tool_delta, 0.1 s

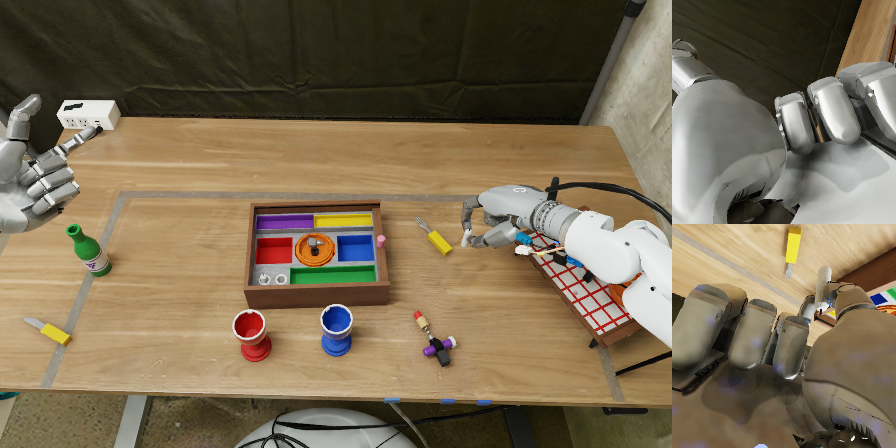R 241 734 517, -26 97 5, 2 5 -100, 9, tips -58 -156 223, -56 -173 224, -31 -147 129, -10 -149 125, 9 -156 118. L -355 448 497, 75 -40 53, 15 88 45, 95, tips -64 112 217, -67 226 217, -20 150 122, 1 151 118, 20 157 110. Camera 889, 0 80 59, 100 0 0

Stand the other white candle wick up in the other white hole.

R464497512497500490491t500500500i500500500 L500500500500500500501t500500500
